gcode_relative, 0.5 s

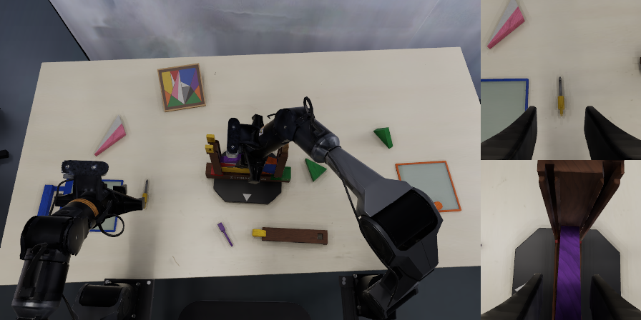R 317 3 149, 4 46 -89, 100 -9 0, 33. L 218 274 232, 58 0 -82, -7 -100 -4, 33. Camera 7 6 907, 37 0 -93, -3 -100 -1

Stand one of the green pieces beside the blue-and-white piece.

T1 G91 G1 X-5.9 Y1.7 Z20.1 A0.0 B0.0 C0.0 S34.2
T2 G91 G1 X0.0 Y0.0 Z0.0 A0.0 B0.0 C0.0 S34.3
